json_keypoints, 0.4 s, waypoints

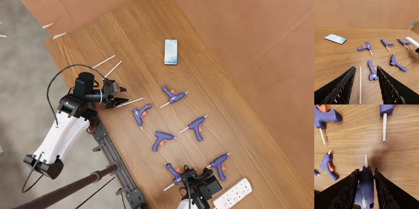R 279 -217 71, 17 23 -96, -7 -97 -25, 30. L 210 240 176, 82 -33 -46, -28 -94 17, 45. Camera 218 -18 999, 11 17 -98, 85 -52 1
{"right": {"points": [259.0, -244.9, 185.7, 280.8, -192.8, 77.0, 277.4, -240.8, 64.6]}, "left": {"points": [111.2, 279.7, 231.7, 201.2, 209.8, 182.0, 219.3, 270.8, 170.9]}}

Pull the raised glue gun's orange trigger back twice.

{"right": {"points": [246.1, -250.1, 154.0, 272.2, -231.9, 37.8, 270.9, -251.8, 36.1]}, "left": {"points": [95.5, 311.8, 208.5, 190.7, 253.2, 154.5, 203.8, 315.1, 147.9]}}
